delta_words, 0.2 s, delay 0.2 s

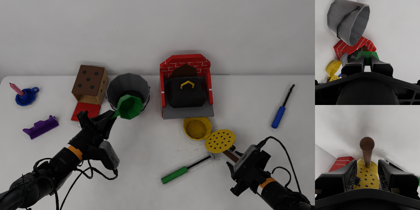R 232 712 161, -29 68 67, -61 41 -68, 35. L -136 609 261, 54 23 81, -23 -88 41, 11. Camera 776, 0 90 44, 100 0 0

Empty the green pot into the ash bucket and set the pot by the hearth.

R right 0 tipaway 0 open 1 L right 30 down 24 near 46 tipnear 16 ccw 5 tipright 15 close 11
